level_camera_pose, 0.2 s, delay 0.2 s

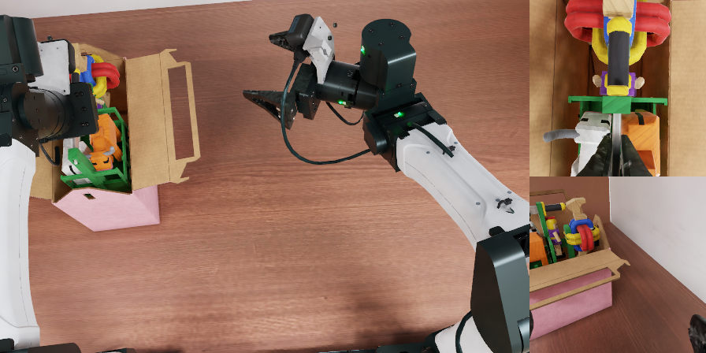R -8 629 387, -92 19 36, 37 2 93, 96. L -279 636 319, -6 89 46, 99 -1 14, 4. Camera 909, -1 94 33, 100 1 0
R498657347408519536537502593096 L430659330494589546599499514004

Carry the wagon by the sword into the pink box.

L430671329493588547599500515000
